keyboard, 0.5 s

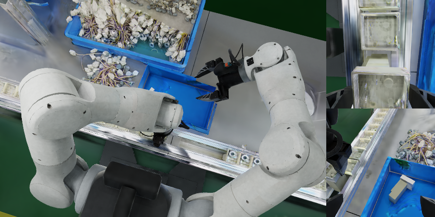R 135 802 284, -77 63 -11, -5 10 99, 79. L 3 917 142, -1 100 -5, 29 5 96, 51. Camera 1114, 1 97 25, 100 -1 0

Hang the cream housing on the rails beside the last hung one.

L> a1 f19 s3 i1 x13
